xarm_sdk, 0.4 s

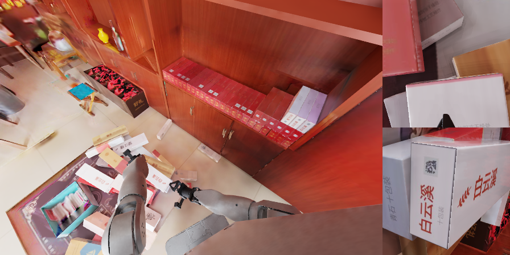R 422 29 121, 67 54 -52, 40 32 85, 89. L 676 209 164, 43 20 -88, 41 -91 -1, 0. Base. Head -26 55. Camera 180 28 1135, 51 -25 -82, -44 -90 0
right.set_servo_cartesian([422.5, 28.6, 121.0, 121.3, 0.0, 128.8])
right.set_gripper_position(844)
left.set_servo_cartesian([676.3, 208.6, 163.5, -179.4, -28.3, 24.1])
left.set_gripper_position(0)
base.move(0.0, 0.0, 0.0)
head.move(-26.1, 55.3)

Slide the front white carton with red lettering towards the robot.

right.set_servo_cartesian([431.7, 44.9, 127.4, 117.9, -0.3, 129.4])
left.set_servo_cartesian([721.2, 228.1, 166.8, -180.3, -28.9, 25.0])
base.move(-0.1, -0.3, 0.0)
